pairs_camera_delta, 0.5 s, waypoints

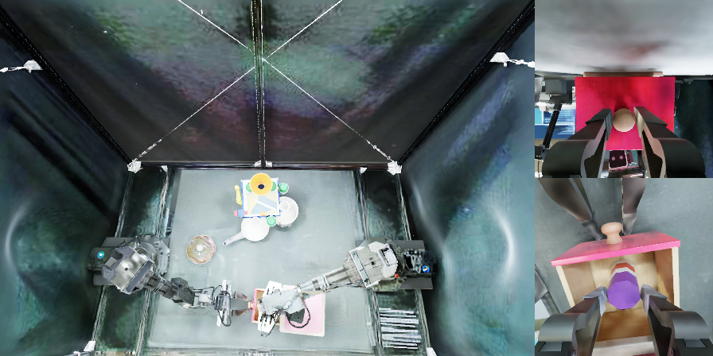R 3 453 1060, 1 42 91, 26 -88 40, 35. L -66 463 1095, 95 20 25, 9 -91 41, 21. Camera 1241, -1 -41 -91

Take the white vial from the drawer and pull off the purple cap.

R: position x=+0 y=-9 z=-22 rotation rx=+0.5 ry=+0.0 rz=+0.0 grip=-14 | L: position x=+0 y=+0 z=+0 rotation rx=+0.0 ry=-0.1 rz=+0.1 grip=-9
